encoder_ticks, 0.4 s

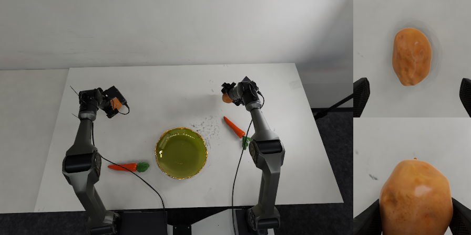R joints 3 136 -123 0 59 48, 566 -264 87, 38 2 -93, -64 -72 -28, 63. L joints 6 125 -109 -2 58 60, 522 348 114, 36 4 -93, -75 -59 -32, 95. Camera 76 28 941, 40 -1 -91, -3 -100 0
2086,3593,654,2047,2721,2591,63,2115,3465,813,2031,2710,2735,95

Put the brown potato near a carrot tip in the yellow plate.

2236,3476,818,1991,2688,2740,23,2115,3465,813,2031,2710,2735,96
